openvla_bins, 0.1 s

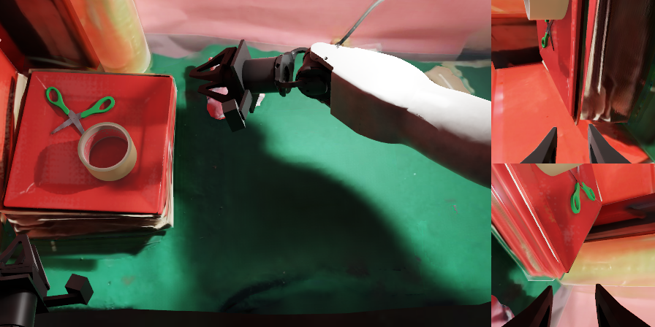R -77 -141 918, -92 1 40, -31 -65 -70, 36. L -339 127 828, -13 -73 67, 2 68 73, 26. Camera 946, 0 -34 -94

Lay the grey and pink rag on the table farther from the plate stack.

131 126 128 118 132 139 112 129 129 129 127 128 130 72
